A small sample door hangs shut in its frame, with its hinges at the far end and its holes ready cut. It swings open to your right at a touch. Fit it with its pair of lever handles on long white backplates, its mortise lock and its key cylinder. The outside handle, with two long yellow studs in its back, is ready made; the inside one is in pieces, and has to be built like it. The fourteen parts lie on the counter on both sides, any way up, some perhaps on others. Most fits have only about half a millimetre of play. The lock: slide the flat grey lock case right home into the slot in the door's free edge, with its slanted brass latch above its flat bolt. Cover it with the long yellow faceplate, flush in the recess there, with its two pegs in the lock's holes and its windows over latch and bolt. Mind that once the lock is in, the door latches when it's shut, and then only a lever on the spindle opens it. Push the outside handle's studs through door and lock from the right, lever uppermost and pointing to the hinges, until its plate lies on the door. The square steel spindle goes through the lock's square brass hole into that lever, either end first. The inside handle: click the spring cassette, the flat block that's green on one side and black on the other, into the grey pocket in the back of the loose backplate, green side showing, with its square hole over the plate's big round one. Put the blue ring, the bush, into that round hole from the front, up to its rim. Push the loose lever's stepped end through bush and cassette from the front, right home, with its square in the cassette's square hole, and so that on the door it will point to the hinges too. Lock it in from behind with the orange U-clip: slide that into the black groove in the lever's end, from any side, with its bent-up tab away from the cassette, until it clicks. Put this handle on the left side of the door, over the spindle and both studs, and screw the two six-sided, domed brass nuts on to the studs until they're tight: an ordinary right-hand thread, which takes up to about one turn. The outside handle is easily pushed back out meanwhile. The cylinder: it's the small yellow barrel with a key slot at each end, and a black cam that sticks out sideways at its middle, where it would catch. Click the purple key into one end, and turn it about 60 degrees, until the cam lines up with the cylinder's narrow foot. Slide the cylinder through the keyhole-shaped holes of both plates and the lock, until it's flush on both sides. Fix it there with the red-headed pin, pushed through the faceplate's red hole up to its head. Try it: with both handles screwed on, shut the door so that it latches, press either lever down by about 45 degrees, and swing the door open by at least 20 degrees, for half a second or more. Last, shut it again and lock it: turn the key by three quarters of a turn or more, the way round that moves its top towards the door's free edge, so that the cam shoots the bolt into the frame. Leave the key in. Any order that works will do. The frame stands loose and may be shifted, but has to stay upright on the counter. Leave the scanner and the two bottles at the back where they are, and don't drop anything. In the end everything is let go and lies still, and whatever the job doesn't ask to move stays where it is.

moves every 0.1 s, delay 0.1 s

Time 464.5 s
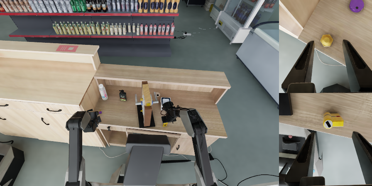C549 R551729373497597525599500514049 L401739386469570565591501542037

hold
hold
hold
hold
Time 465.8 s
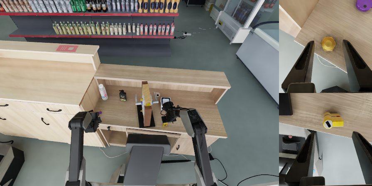C549 R551729373497597525599500514049 L400746388468570564590501544037

L499506503
L500506503
L500505502
L500502502
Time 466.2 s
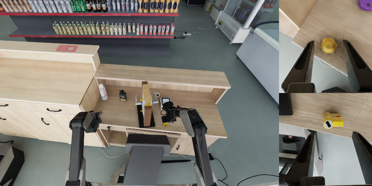C549 R551729373497597525599500514049 L400748389467570564590501544037

hold
L500499501500500500480
L500499501500500500480
L501499501500500500490
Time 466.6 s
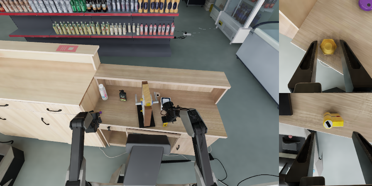C549 R551729373497597525599500514049 L400748389467569564590501544021

hold
hold
hold
L500500500500500500479
L500500500500500500479
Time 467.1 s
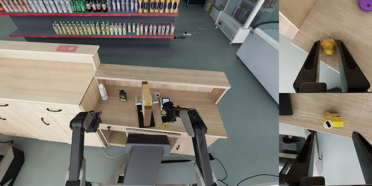C549 R551729373497597525599500514049 L400748389467569564590501544021

L500500500500500500480
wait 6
L501485499
L502470498
L516464503502500492490
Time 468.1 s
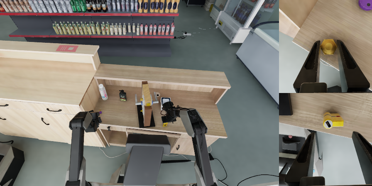C549 R551729373497597525599500514049 L400742389468571563589499545021

L530470506503499485490
L538481506502500483490
L540488505502501483490
L524493503501501490490
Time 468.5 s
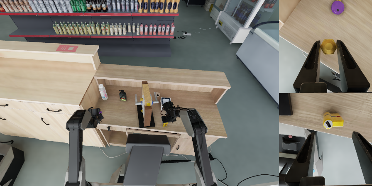C549 R551729373497597525599500514049 L412736390483575564586479547021

L524494503501500490490
L532493504501499485490
L524493503501501490490
L525492504502501490490
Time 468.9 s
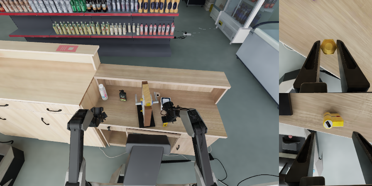C549 R551729373497597525599500514049 L422734390494576564582466547021

L532493503501499485490
L522494503501500490490
L526492504502501490490
L532491504502500485490
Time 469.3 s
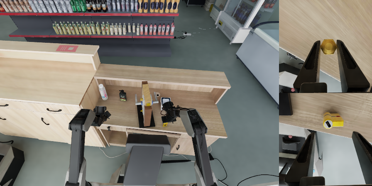C549 R551729373497597525599500514049 L431732391506576564573452549021

L522493504502500490490
L526494503502501489490
L533494503501499484490
L523497502501500490490
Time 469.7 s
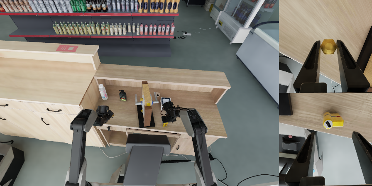C549 R551729373497597525599500514049 L443729391521573565561438550021

L525496502501501490490
L532494503501500485490
L523495503502500490490
L526495502502501490490
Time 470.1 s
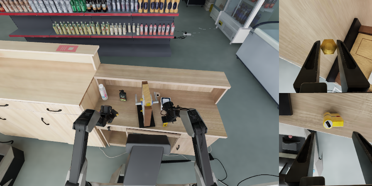C549 R551729373497597525599500514049 L453727392532568566549428550021

L532493502501500485490
L523496501501500490490
L526495502502501489490
L532493503501500484490
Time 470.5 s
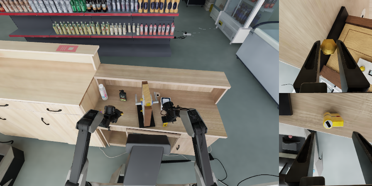C549 R551729373497597525599500514049 L463725393543560567534420550021

L522496502501500490490
L526495501502501490490
L533492502502499485490
L524496501501500490490
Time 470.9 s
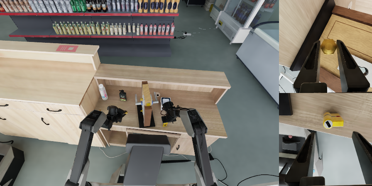C549 R551729373497597525599500514049 L472723394551552568519416550021

L525497499501502491490
L525494502501500488490
L524494503502500488490
L522496501502501491490
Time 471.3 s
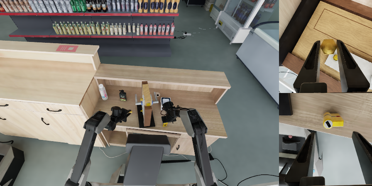C549 R551729373497597525599500514049 L481721394558544569506414550021

L518497500501500493490
L514497501501500494490
L512496501502500495490
L507498501
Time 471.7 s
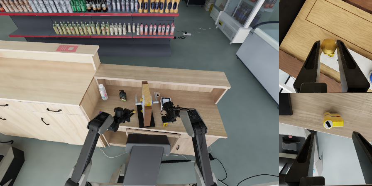C549 R551729373497597525599500514049 L486720394561538569499413549021

L507499500500500498490
L507498501500500497490
L506498501
L506499500
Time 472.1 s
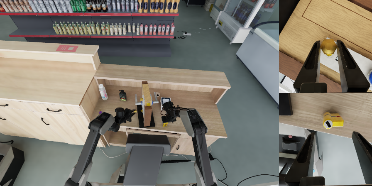C549 R551729373497597525599500514049 L489720394562537569496413550021

L508499500
L508500500
L505500500
hold
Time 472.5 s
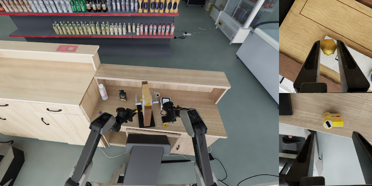C549 R551729373497597525599500514049 L491720394563536569496413549021

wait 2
L504498500
L507497499500501499490
L507497499
L506499499
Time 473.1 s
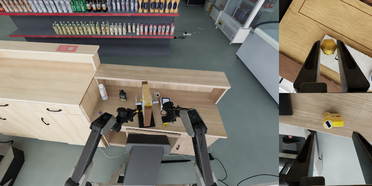C549 R551729373497597525599500514049 L492719394563535569495413549021

L507499499500502500490
L506499499
L505499501
L506499501
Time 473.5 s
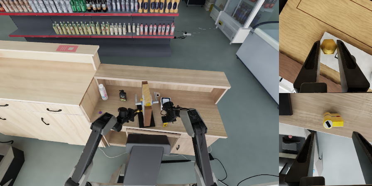C549 R551729373497597525599500514050 L494719394564536568496413549021

L505500500
L502500499
hold
hold
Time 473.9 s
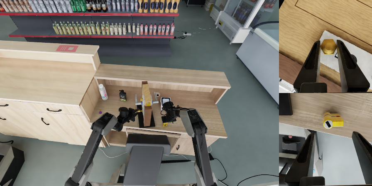C549 R551729373497597525599500514050 L496719394564536568496413549021

L501500499
L503500499
L505500499
L505500500
L505500500
L505500500
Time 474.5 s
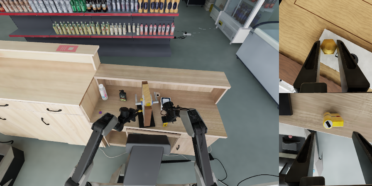C549 R551729373497597525599500514050 L497719394564536568496413549021

L507500500
L508499501
L506499501
L506498500
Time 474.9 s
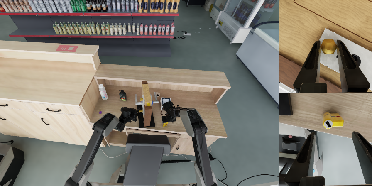C549 R551729373497597525599500514050 L499719394564536568497413549021

L506498500
L508498499
L500500500500500500490
L500500500
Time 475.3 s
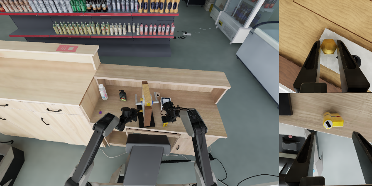C549 R551729373497597525599500514050 L499719394564537568497413550021

L500500499
L499499499
hold
L499499499500500500508
hold
L500499500500500500515
L500499500500500500515
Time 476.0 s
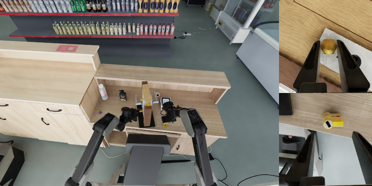C549 R551729373497597525599500514050 L499719394564537568497413550031

L500499500500500500509
hold
hold
hold
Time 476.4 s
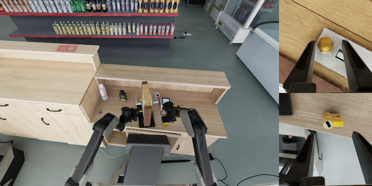C549 R551729373497597525599500514050 L499719394564537568497413550035

hold
L499499501505506499500
L498498501510512498500
L496502501511514498500
L493504503510513498500
L496503502510513498500
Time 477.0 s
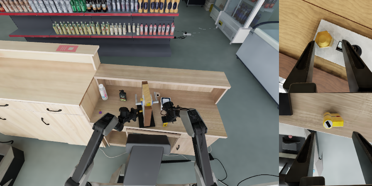C549 R551729373497597525599500514050 L500718392578525557502408538035

L498500502511513498500
L497500502511513498500
L497501502511513497500
L497501502510513497500
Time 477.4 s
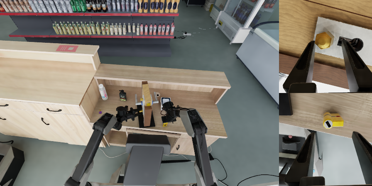C549 R551729373497597525599500514050 L501717392590513542504403523035

L497503502510513498500
L497501502511513498500
L497501502511514498500
L498501501511514498500
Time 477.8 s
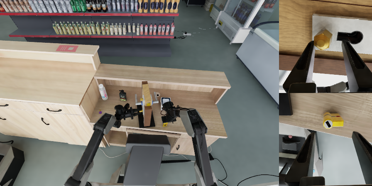C549 R551729373497597525599500514050 L501717391598503520502400506036

L497500502511513498500
L498500502506507498500
L498500504
L499501502
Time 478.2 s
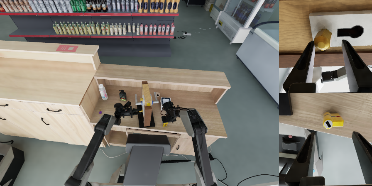C549 R551729373497597525599500514050 L501717391599500511500400499036

hold
hold
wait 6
L502501501500500501500
L504503503501501502500
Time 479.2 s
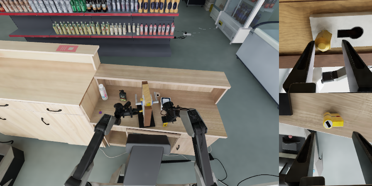C549 R551729373497597525599500514050 L501717392599501511501400499036

L505502502
L503501500500501501479
L502501499500501500479
L501500499500500500489
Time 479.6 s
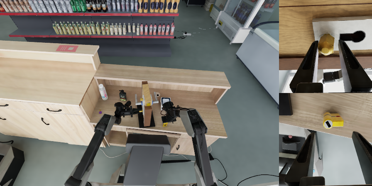C549 R551729373497597525599500514050 L501718393599502511502400499019

hold
hold
hold
L501499500500500500482
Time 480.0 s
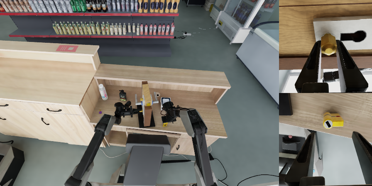C549 R551729373497597525599500514050 L501718393599502511502400498019

hold
hold
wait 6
L500500500523500503490
L501500500546501507490
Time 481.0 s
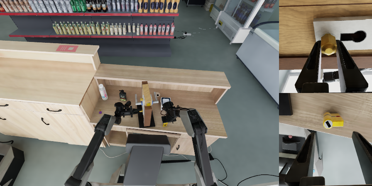C549 R551729373497597525599500514050 L501718392599502511504401484019

L503500501552501507490
L504500501551501507490
L504500501552500507490
L504499501552500507490
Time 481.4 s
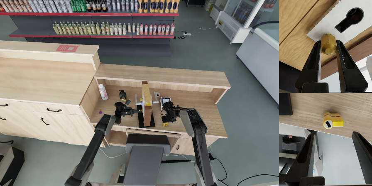C549 R551729373497597525599500514050 L501718392599502511510452413019

L504500500552500507490
L503500500551500507490
L503500500551500508490
L503500500552500508490
